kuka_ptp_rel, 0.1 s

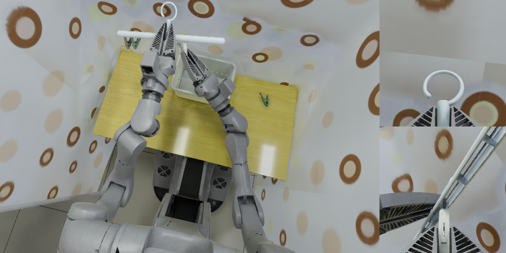R joints -78 -2 -17 -89 39 1 42, 593 112 400, 53 72 45, 84 -39 -38, 13. L joints 83 9 9 -147 -25 52 31, 635 180 467, 100 3 1, 3 -99 11, 14. Camera 177 7 1087, 22 5 -97, 21 -98 0

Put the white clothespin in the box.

R: PTP_REL {A1 -1.02, A2 -0.21, A3 -0.14, A4 -2.30, A5 -1.11, A6 -0.54, A7 -2.28}
R: GRIP(9.9)
L: GRIP(0.0)
